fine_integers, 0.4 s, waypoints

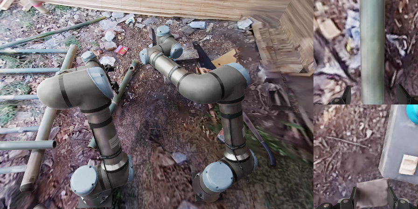R 711 -82 156, 2 -2 -100, 29 -96 2, 47. L 599 252 71, -10 -30 -95, -30 -90 31, 69. Camera -196 -3 1070, 57 -3 -82, -3 -100 1
71113,-8241,15601,30904,4500,201,4713,59886,25192,7088,27898,-4560,-695,6915

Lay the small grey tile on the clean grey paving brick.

80890,-14787,10601,31403,-536,-4,669,59818,25187,7060,27916,-4566,-684,6960
